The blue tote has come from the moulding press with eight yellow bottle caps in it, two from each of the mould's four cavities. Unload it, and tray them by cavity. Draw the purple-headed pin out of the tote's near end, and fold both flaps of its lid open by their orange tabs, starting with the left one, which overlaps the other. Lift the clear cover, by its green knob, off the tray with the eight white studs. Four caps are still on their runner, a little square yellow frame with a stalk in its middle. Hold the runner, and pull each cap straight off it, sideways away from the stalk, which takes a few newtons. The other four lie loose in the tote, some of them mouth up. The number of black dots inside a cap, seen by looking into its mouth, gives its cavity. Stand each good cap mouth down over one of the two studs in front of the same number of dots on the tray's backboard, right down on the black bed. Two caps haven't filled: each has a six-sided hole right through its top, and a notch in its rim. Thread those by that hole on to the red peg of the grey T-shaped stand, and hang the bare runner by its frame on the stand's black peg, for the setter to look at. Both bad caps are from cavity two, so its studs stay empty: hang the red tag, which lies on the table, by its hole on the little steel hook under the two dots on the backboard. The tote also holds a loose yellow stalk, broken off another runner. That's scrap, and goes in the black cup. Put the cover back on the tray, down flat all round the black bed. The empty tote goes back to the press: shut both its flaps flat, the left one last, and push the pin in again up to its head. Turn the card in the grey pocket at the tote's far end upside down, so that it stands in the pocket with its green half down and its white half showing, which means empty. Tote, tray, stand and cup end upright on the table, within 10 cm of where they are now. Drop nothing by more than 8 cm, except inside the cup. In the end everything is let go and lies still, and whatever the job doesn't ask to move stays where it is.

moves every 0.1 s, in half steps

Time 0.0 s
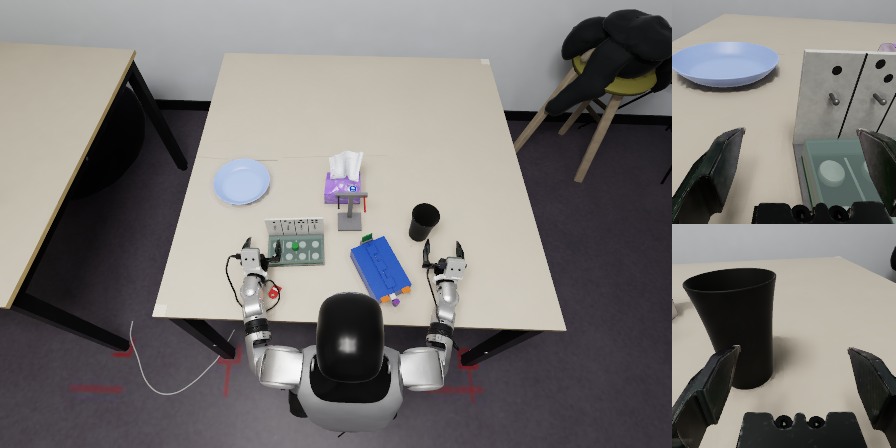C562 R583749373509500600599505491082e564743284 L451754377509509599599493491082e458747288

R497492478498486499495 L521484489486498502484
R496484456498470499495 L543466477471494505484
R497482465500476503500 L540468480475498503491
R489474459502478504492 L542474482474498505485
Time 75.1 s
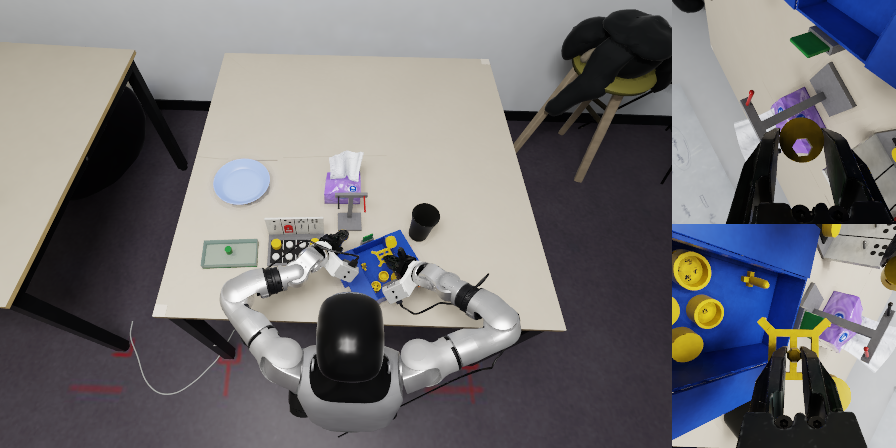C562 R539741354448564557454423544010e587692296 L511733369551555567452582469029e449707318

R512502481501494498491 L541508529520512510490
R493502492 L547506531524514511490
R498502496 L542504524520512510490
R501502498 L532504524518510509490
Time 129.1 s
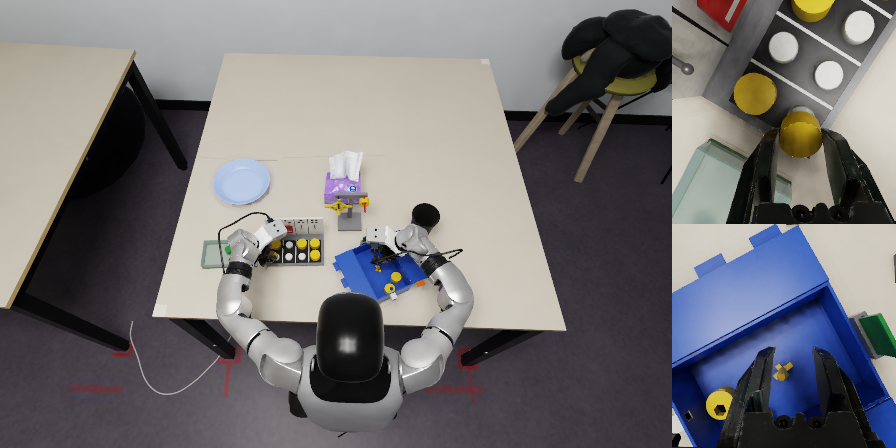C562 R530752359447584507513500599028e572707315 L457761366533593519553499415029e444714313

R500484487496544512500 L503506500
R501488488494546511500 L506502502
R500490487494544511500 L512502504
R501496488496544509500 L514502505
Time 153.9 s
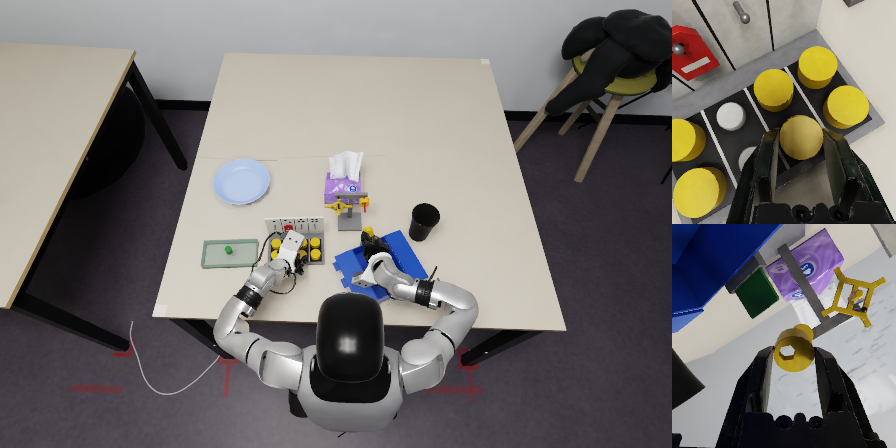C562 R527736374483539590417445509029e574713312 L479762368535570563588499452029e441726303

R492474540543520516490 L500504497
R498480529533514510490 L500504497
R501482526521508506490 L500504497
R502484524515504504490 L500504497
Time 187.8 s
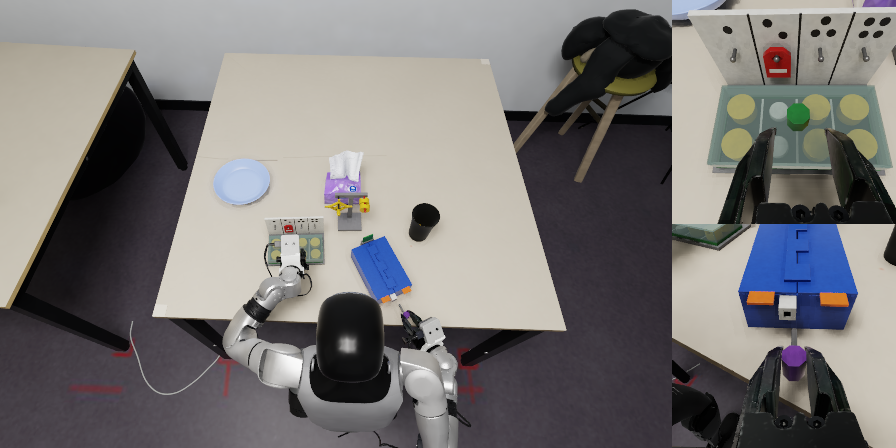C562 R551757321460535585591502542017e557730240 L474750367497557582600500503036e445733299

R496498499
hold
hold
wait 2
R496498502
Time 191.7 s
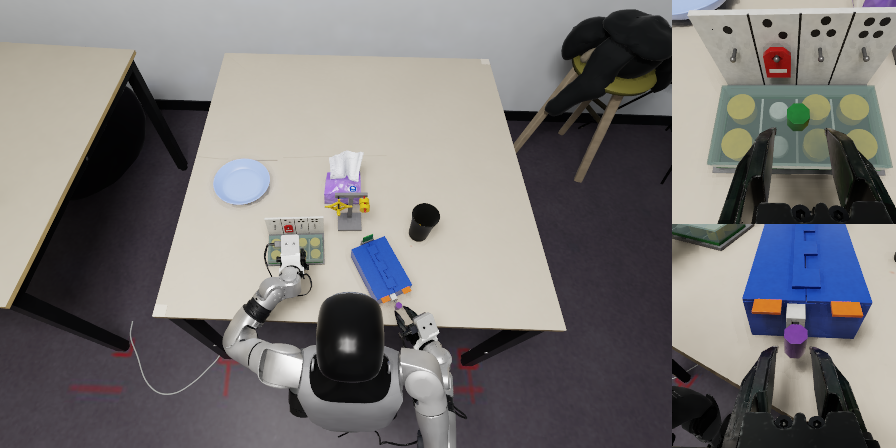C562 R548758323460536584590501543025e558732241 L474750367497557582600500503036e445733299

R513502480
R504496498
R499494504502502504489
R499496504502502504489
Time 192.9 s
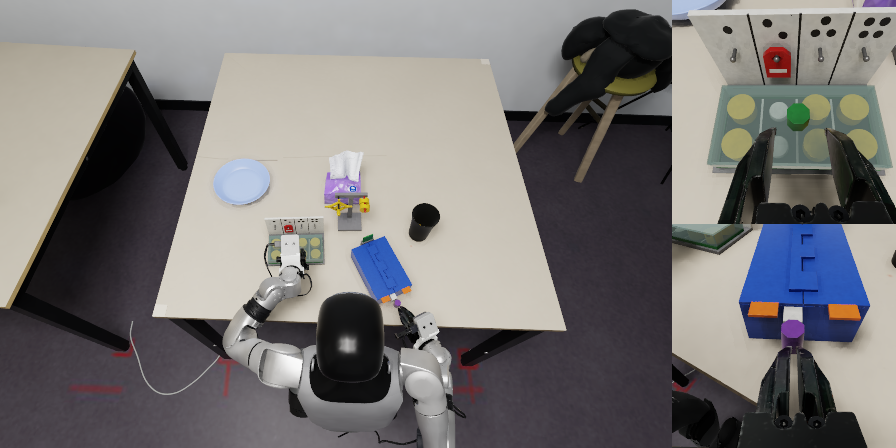C562 R548758325460534585591502542003e558733242 L474750367497557582600500503036e445733299

R490500513
R495500504
R500498493
R504496485
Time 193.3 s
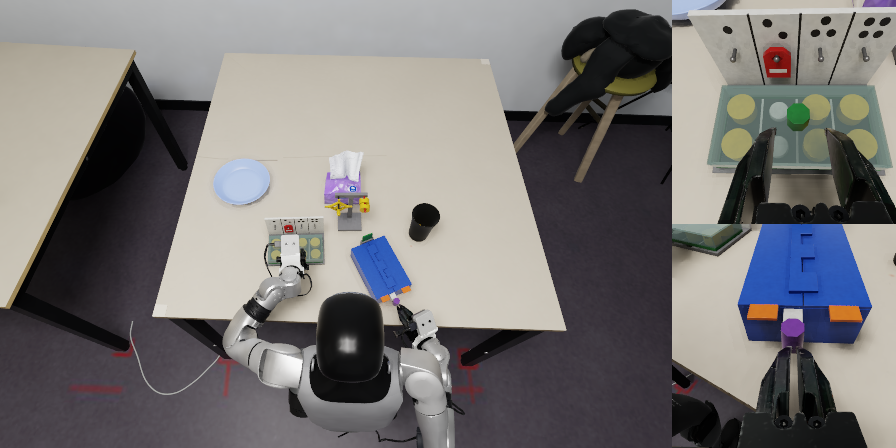C562 R547758326460534585591503542003e558733243 L474750367497557582600500503036e445733299

R507494480
R508492483
R507492485
R507492485
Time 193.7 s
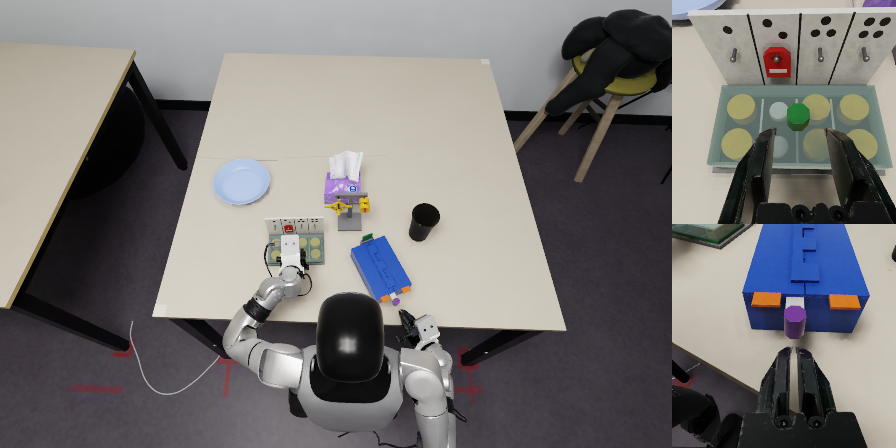C562 R549758322460535585591501542003e557731241 L474750367497557582600500503036e445733299

R508492486
R507492488
R505494494
R502494497
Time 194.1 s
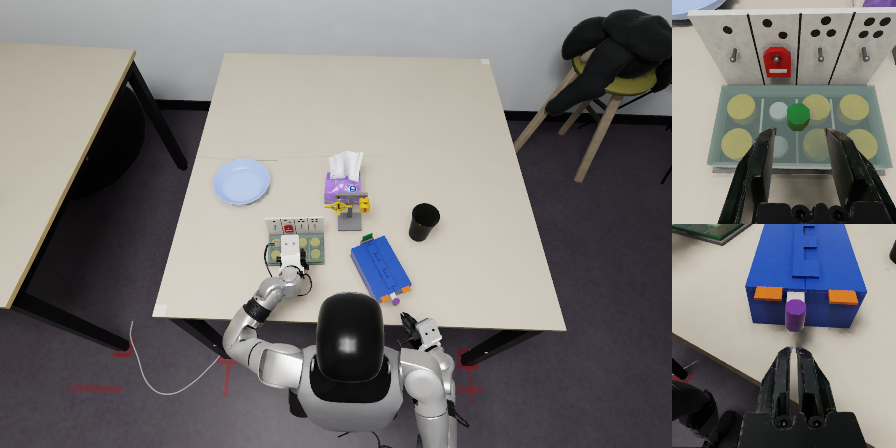C562 R549758321460535585590500543003e557730239 L474750367497557582600500503036e445733299

R503496500
R502494501
R500496500
R500494500
R500496500
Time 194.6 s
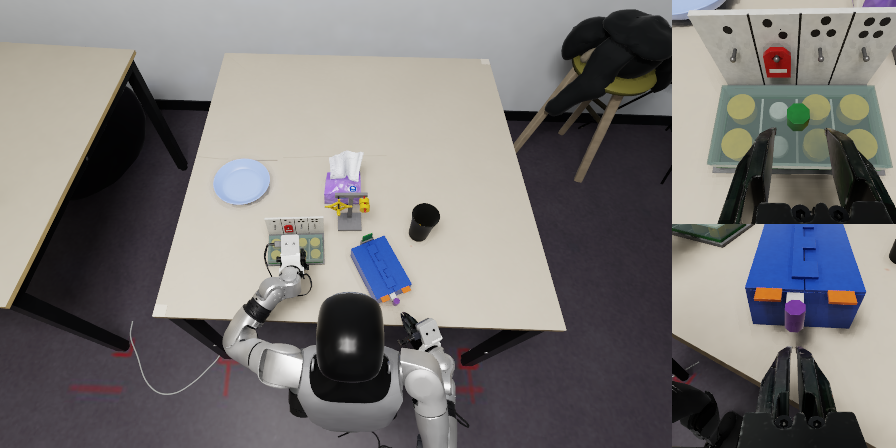C562 R549758321460535585590501543003e557730239 L474750367497557582600500503036e445733299

hold
hold
hold
hold
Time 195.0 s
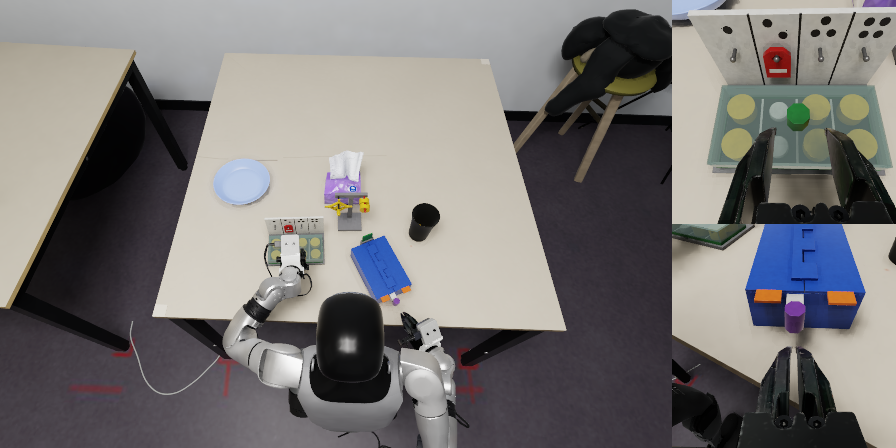C562 R549758321460534585591502542003e558730239 L474750367497557582600500503036e445733299

R497454508503496502514
R493410515506492505514
R482416539500492503519
R475448559493498500512
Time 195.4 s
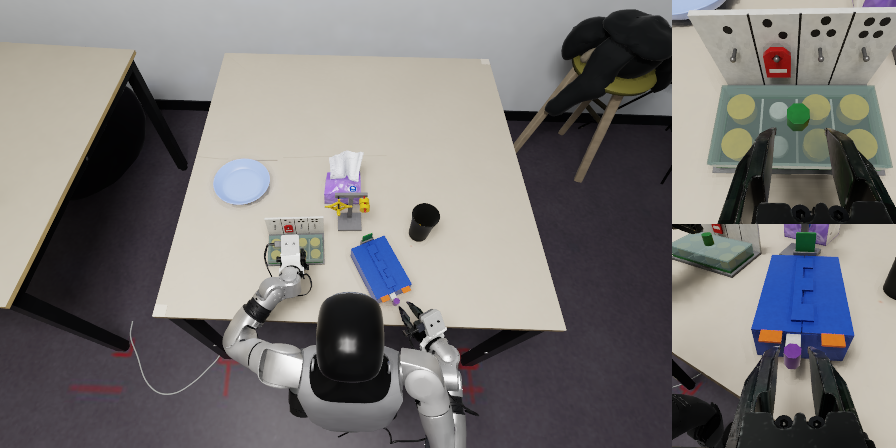C562 R548746325456531584589502546024e563730242 L474750367497557582600500503036e445733299

R471476571487502497507
R482494544487502497500
R480508543484502495509e536520578
R476512555482504494508e532522600
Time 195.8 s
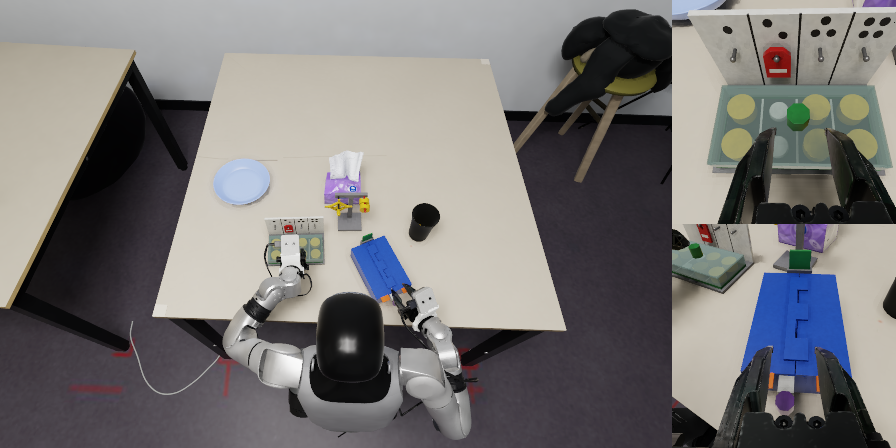C562 R544742336458536583590501544034e570736257 L474750367497557582600500503036e445733299

R468508571482502494500
R479518547481502495500
R482522547479504494508
R479516557480504493508
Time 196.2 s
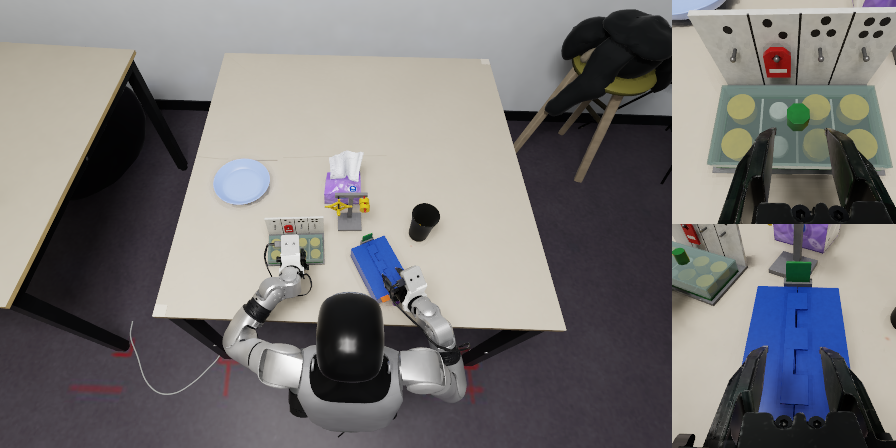C562 R540742347461543581591503542041e571740275 L474750367497557582600500503036e445733299

R472510569483504492505
R482516549483502492500
R486516542486502492509e495484559
R487510540488502493508e500480553
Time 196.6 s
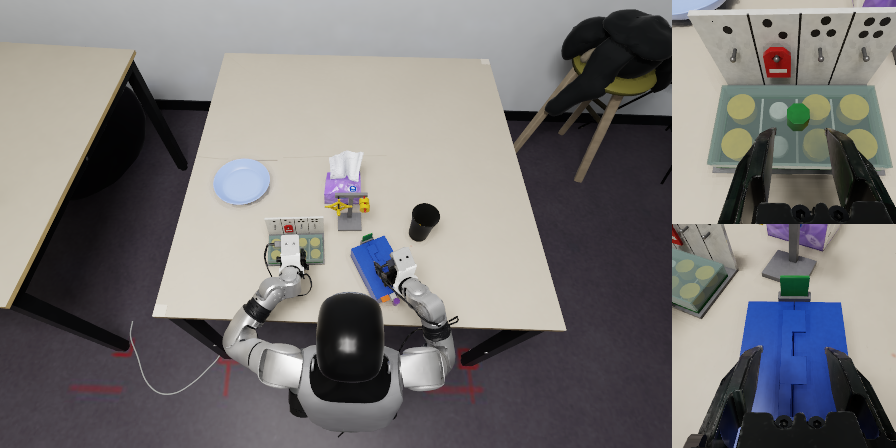C562 R536744356464552578591503540049e568740290 L474750367497557582600500503036e445733299

R482504539491500496500
R486498535494502498500
R489500527495502496500
R491498526
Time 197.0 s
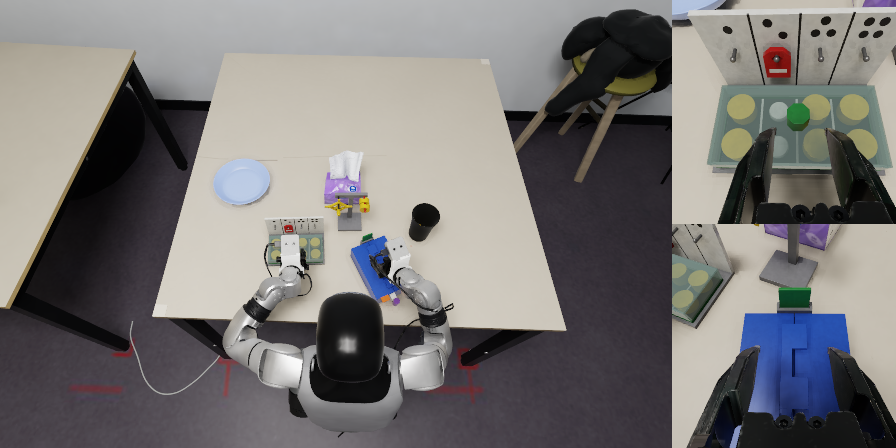C562 R534745361465556576592504540051e566737296 L474750367497557582600500503036e445733299

R492496524498500496500
R495494524e505482526
R496492525499502494500e506480525
R490490523
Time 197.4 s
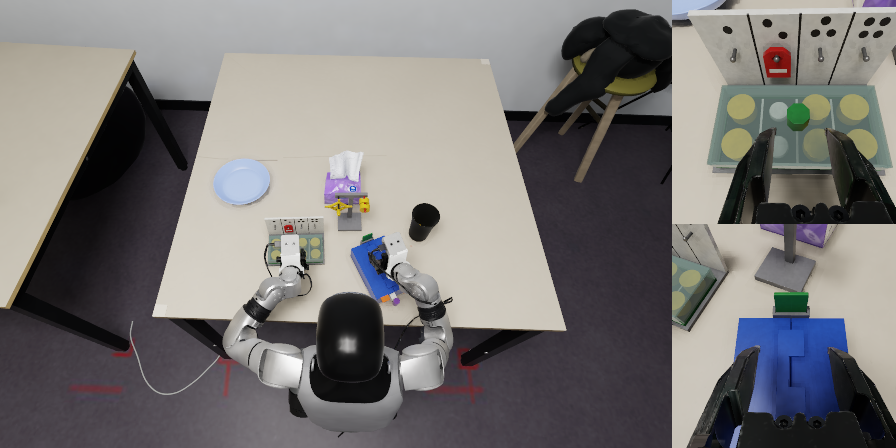C562 R533746364467558574592503539051e567736299 L474750367497557582600500503036e445733299

R491488518
R497490513
R498488509
R498486509
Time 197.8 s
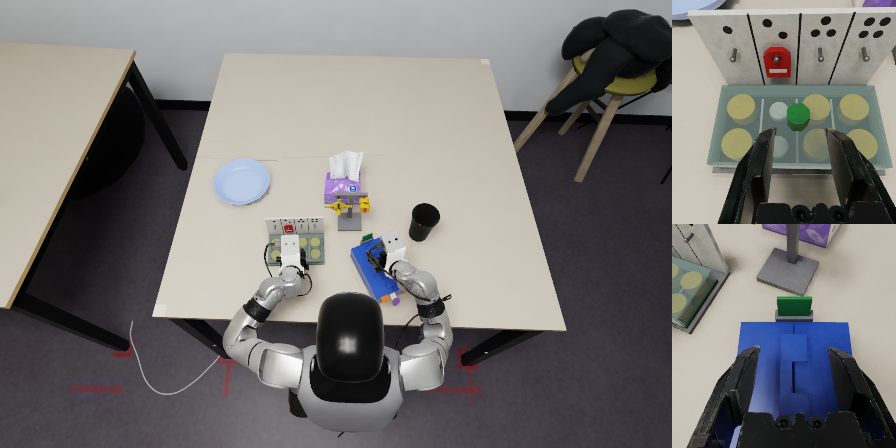C562 R533746364467559574592503539051e566735300 L474750367497557582600500503036e445733299

R498486509
R498486509
R500490507
R501494506
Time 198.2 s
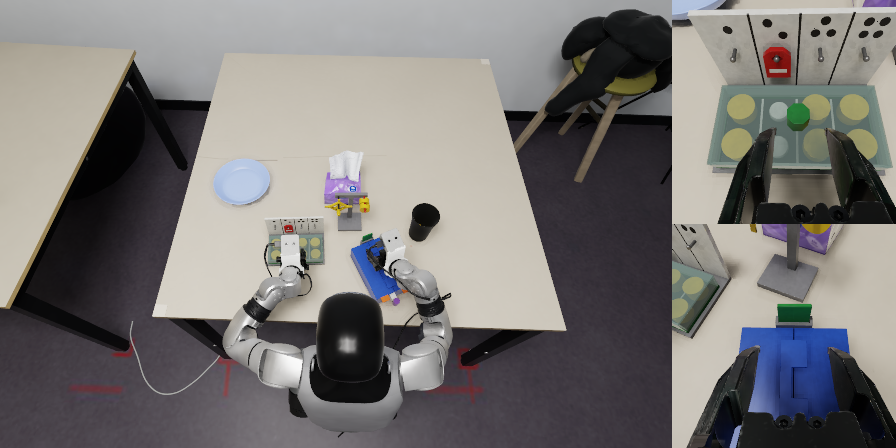C562 R532745365467558574592503539051e566734301 L474750367497557582600500503036e445733299

R502496504
hold
hold
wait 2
R491514526
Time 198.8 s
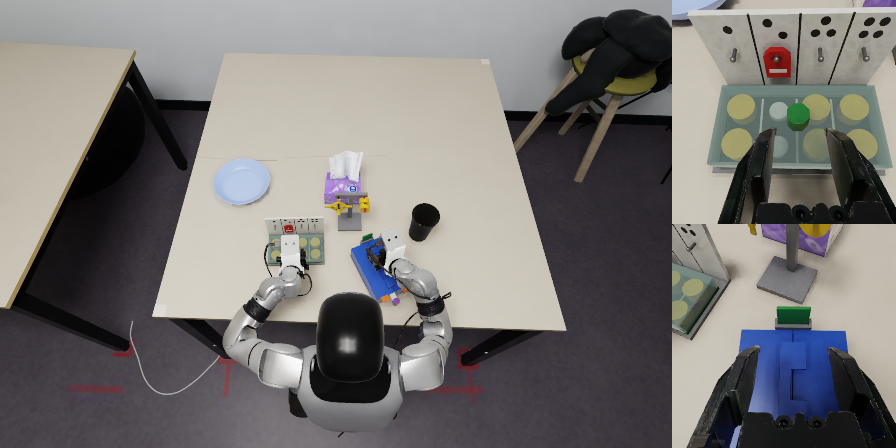C562 R532745366466558574592503540051e566734302 L474750367497557582600500503036e445733299

R479526550
R485526549
R491526548502504497500
R488528549
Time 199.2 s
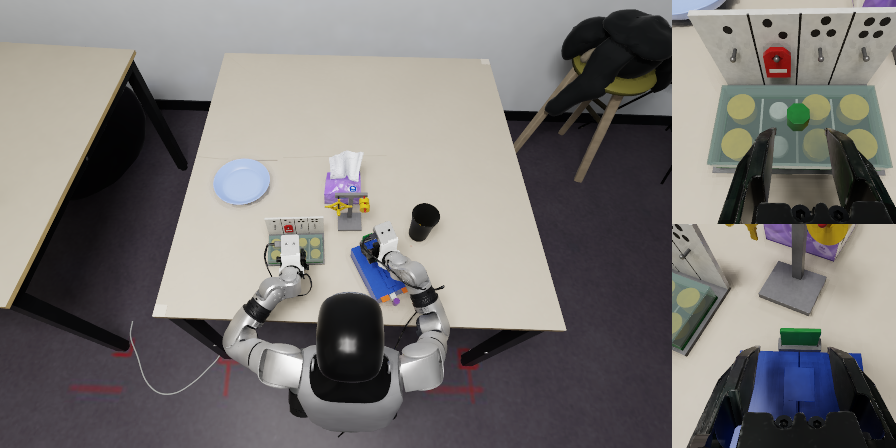C562 R528749373464558573591505541051e564732305 L474750367497557582600500503036e445733299

R492518540504504495460
R504512521504504495460
R504500508504502495462
R502498504502500497470
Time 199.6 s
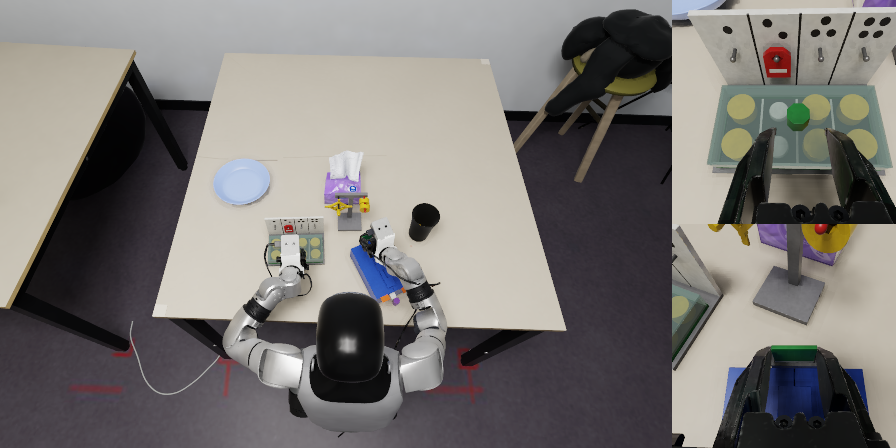C562 R527751376466558574592504540031e563731307 L474750367497557582600500503036e445733299

R502500504502502497470
R502500504502502497470
R502500504
hold
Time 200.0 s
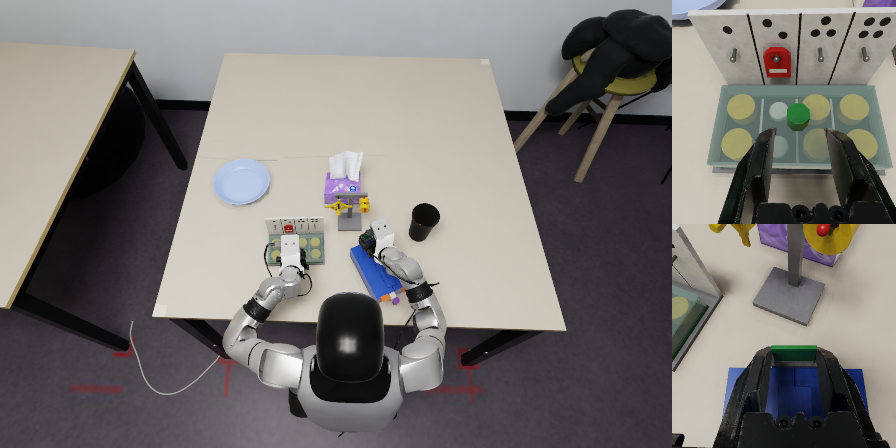C562 R527751377466558574592503540031e562732307 L474750367497557582600500503036e445733299

hold
hold
R502482501
R503466500
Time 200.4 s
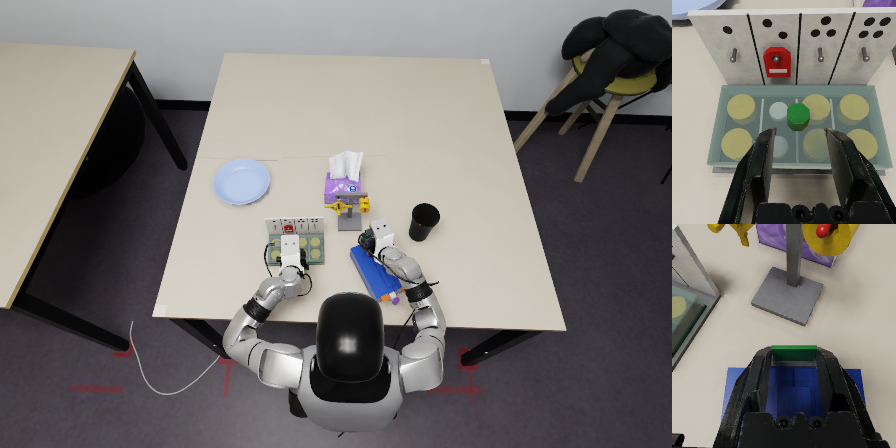C562 R527750377468559574592501539031e562731308 L474750367497557582600500503036e445733299

R500452500
R498444499
R490438493498492519490
R487434487497488528490
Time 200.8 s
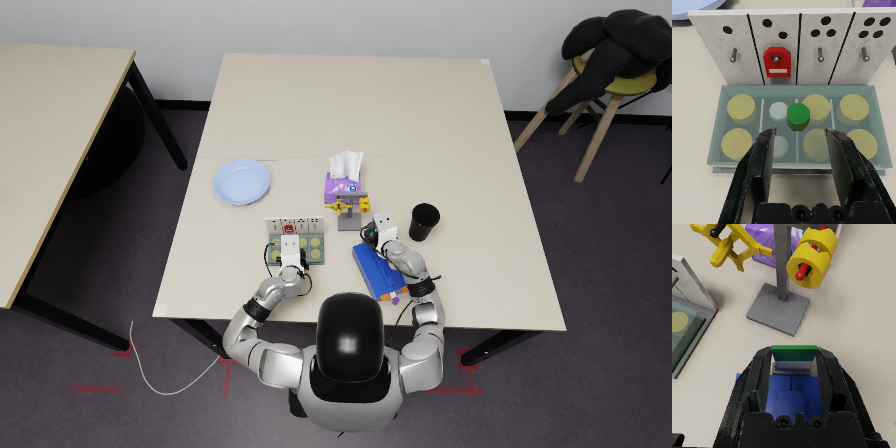C562 R529741378468558575593501538031e562728310 L474750367497557582600500503036e444733299

R483446482492482540490 L509484494511512499500
R480458480492480544490 L521470489524522498500
R482464481491480548490 L527452488534530498500
R480468480491480551490 L531446489538532496500
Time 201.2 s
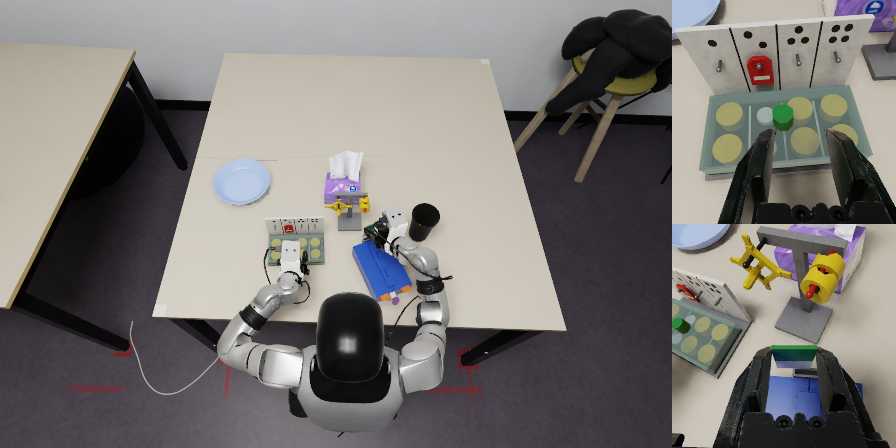C562 R528735376451552570587522545031e564727310 L477747364509548587599499490036e442733294

R485466481491480551490 L530444488540532498500
R485466481494478551490 L533444487540532498500
R485462481494478551490 L533442487540532498496
R485462481494480551490 L531442486540532498500
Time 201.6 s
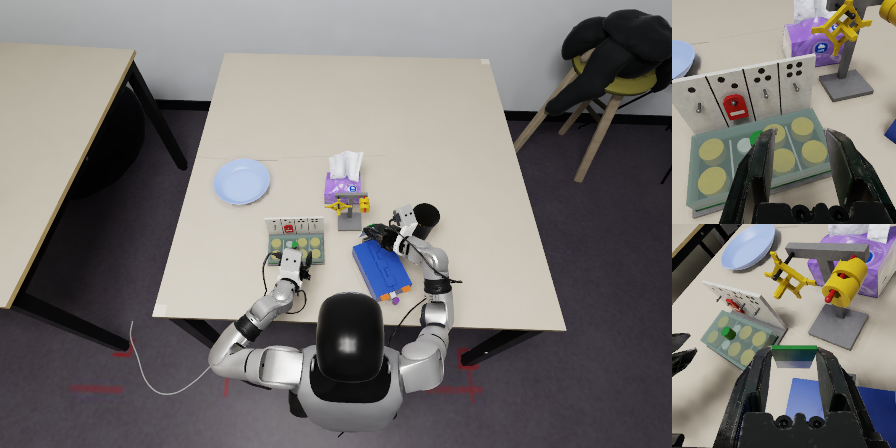C562 R526731374432540562573545551031e567727309 L482739361528528592596501471034e438732288

R485460481493480552490 L529444485540532498500
R487460480493480552490 L531446483540532498500
R490460480494480551490 L531446483540532498500
R490458480494482551490 L529450482538532496500
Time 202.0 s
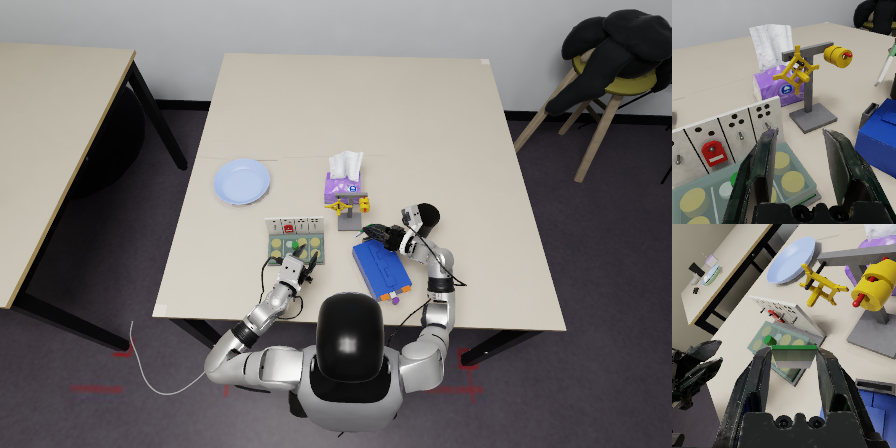C562 R524727371419524553555563555031e567727309 L488731358546507588588507453033e437731285

R493456480494482551490 L526452482537532498495
R493454480493482552490 L527452481537532498495
R493456480493480552490 L527454481537532498500
R492454481494480554490 L527456481537532498500
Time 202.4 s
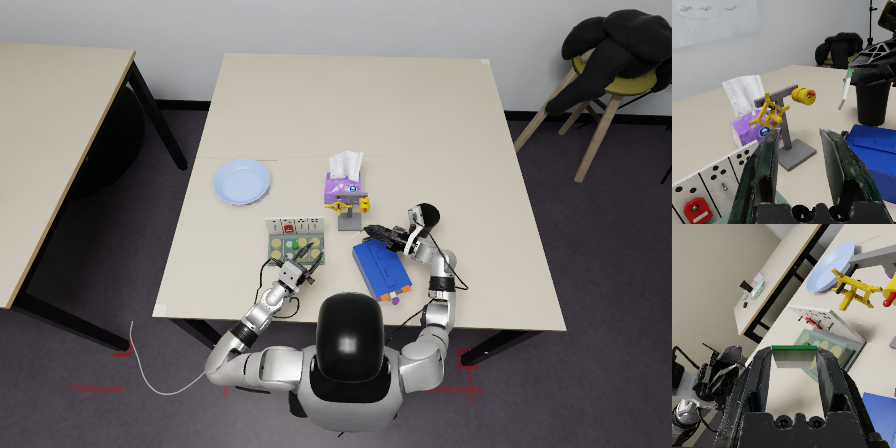C562 R523723369411506545533577554031e567727309 L493722355563488577578518439028e438732284

R493452482495482552490 L529456479537532498500
R493448482497482553490 L530460478534532498500
R496446482497482553490 L529462479534532498500
R498448483497482553490 L529464479534532498500
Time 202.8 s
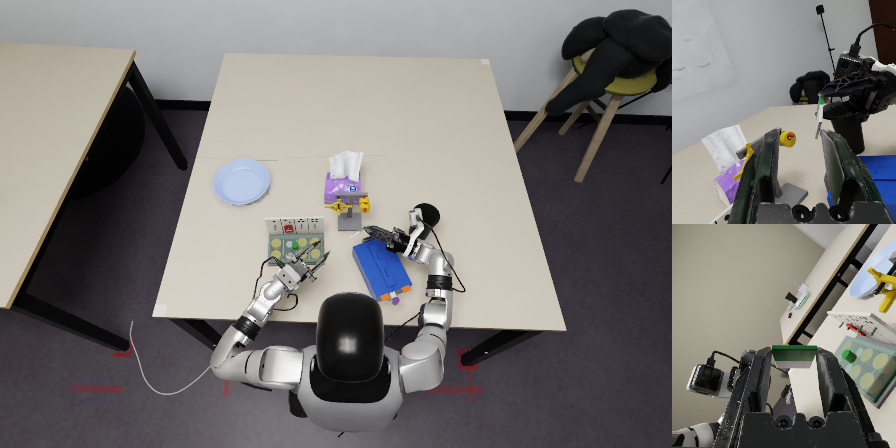C562 R521719366408485537507585553031e565728309 L498714352576472559565531431028e440734288

R499446482497482553490 L528466483532532497495
R501448483497482553490 L529468485532532497495
R503446482496482555490 L527474491531532499500
R503448482496482555490 L528478493531532499500
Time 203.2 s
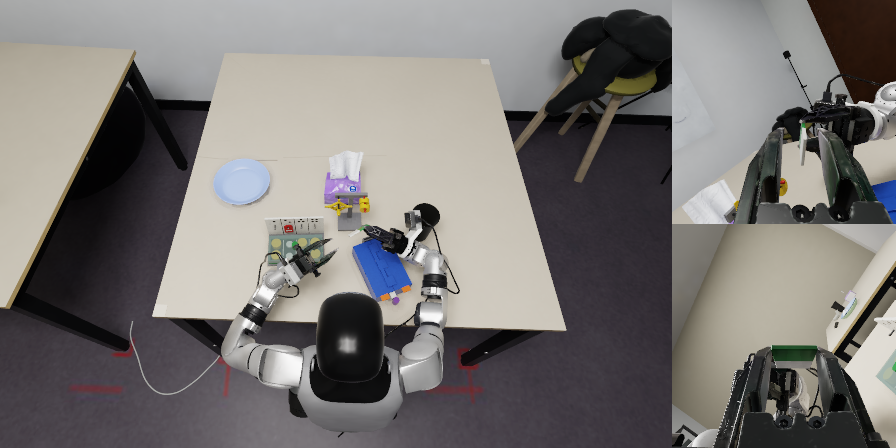C562 R520714364412463530481585548031e563728310 L503708350585461535551546428024e445735296

R505450484495482552490 L528486503531530499500
R507452485498484549490 L524492511527528498500
R509458489498488539490 L516498512518522499500
R509464489500492533490 L510502513513516500500
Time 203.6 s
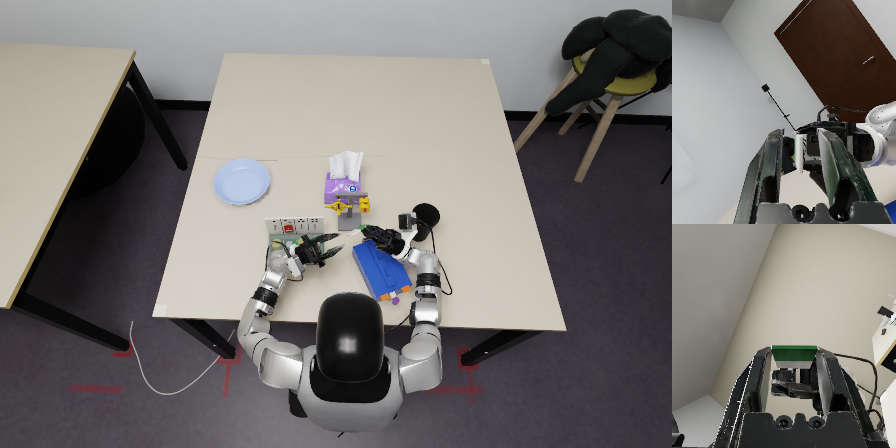C562 R520710362419447525460581543031e560729311 L507705352589456515540558429024e453736306

R509466492501494528490 L509504512511512499500
R509466492502494527490 L510502513510512497500
R510470493501494526490 L510502513510512497500
R510468493501494526490 L510502513508512499500
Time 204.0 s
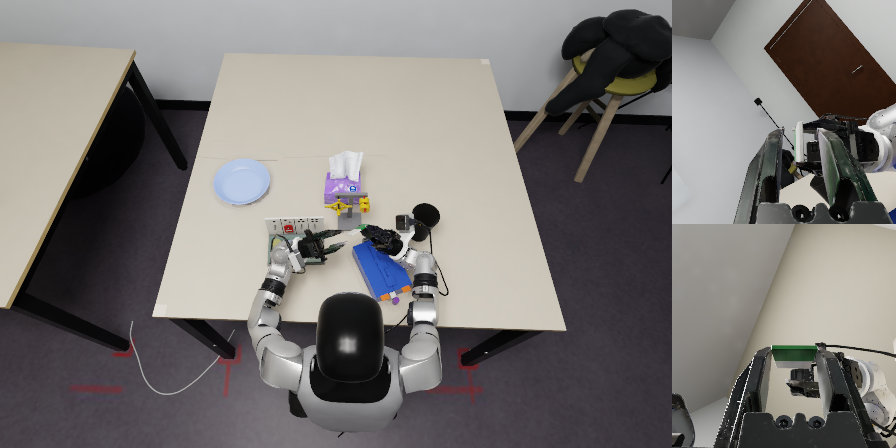C562 R519708362423440524452578541031e558729311 L509706354589455505536562430024e458734311

R510468493501494526490 L507502513508510499500
R512470494501496521490 L506502509506506499500
R512474494502496517490 L503498502
R511476496503498512490
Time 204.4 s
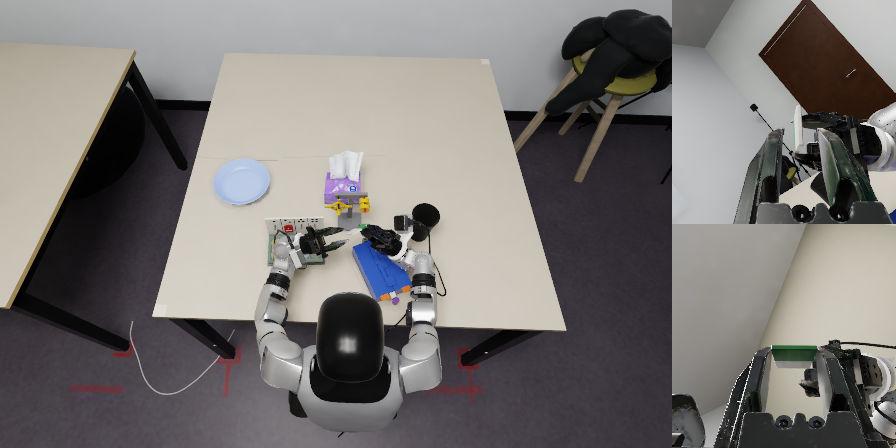C562 R520707361426437523448576539031e558730311 L510706355589455501533564431024e462733314

R511478496503498512490 L502494497
R511478496503500512490 L501494498
R511478496503500512490 L501494498
R508482496504500508490 L503496500
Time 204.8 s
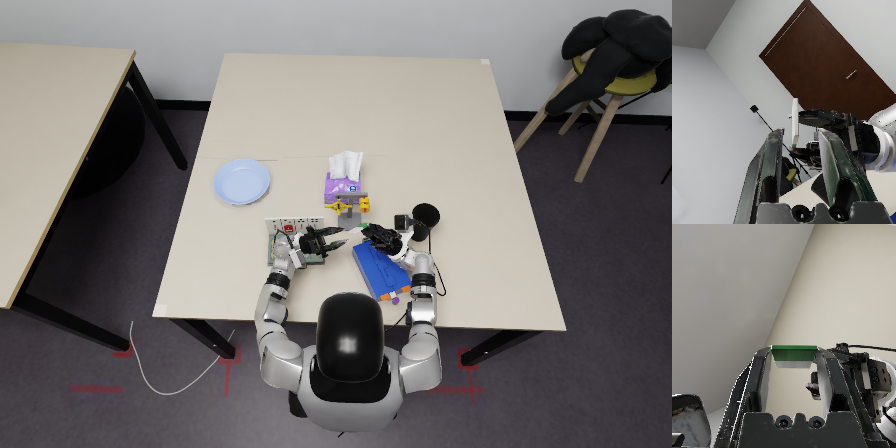C562 R520705361428434523445573540031e558730311 L510706355589454501534564431024e462733314

R504492498 L503498500
R503498500
hold
hold
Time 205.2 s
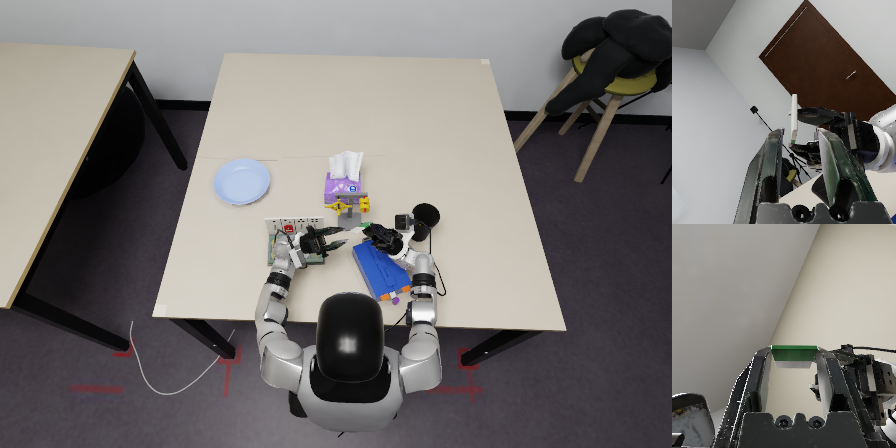C562 R521704361430433522444572540031e558730311 L510706355589454500533564431024e462733314

hold
hold
L516490502
L531480506501500498500
L535482504
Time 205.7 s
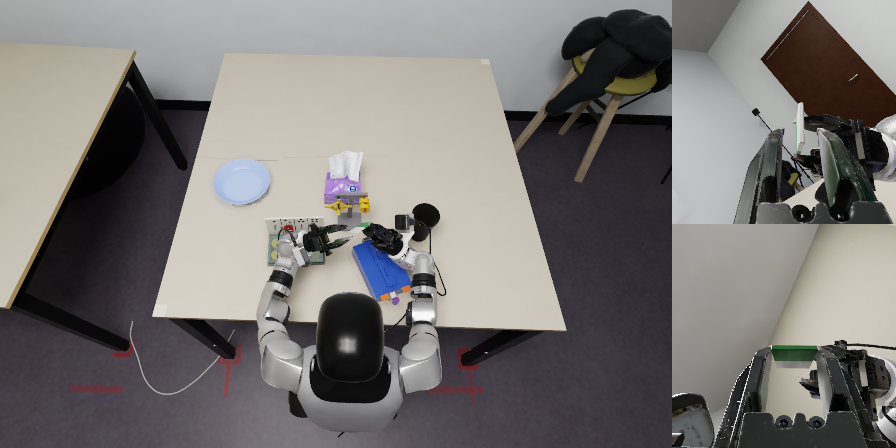C562 R521704361429433522444572540031e558730311 L513703356588453500534564431024e463732315

L526490502
L518496503
L518494499
L514494498
